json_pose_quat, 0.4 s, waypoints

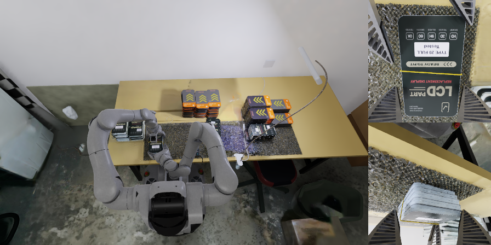R 431 108 55, 70 36 -62, -47 88 -1, 119. L 529 117 50, 15 1 -99, -4 100 0, 119. Camera -170 -43 1379, 53 -3 -85, -5 -100 1
{"right": {"position": [0.431, 0.108, 0.055], "rotation": [0.424, -0.218, 0.873, 0.103], "gripper": 0.119}, "left": {"position": [0.529, 0.117, 0.050], "rotation": [0.077, -0.021, 0.997, 0.002], "gripper": 0.119}}

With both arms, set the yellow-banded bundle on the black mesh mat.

{"right": {"position": [0.420, 0.104, 0.070], "rotation": [0.422, -0.218, 0.873, 0.107], "gripper": 0.120}, "left": {"position": [0.529, 0.117, 0.069], "rotation": [0.075, -0.022, 0.997, 0.001], "gripper": 0.120}}
